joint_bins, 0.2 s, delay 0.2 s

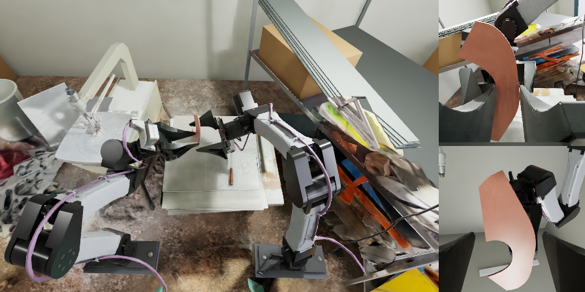R joints 22 110 84 -41 -76 107, 304 39 222, -28 94 -22, -94 -31 -12, 86. L joints -14 77 29 75 59 -14, 276 48 257, 24 -94 24, -94 -28 -18, 29. Camera -91 -28 811, 53 0 -85, 2 -100 1

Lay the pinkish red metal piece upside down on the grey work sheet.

128 128 129 128 129 128 254 128 128 128 128 128 128 0
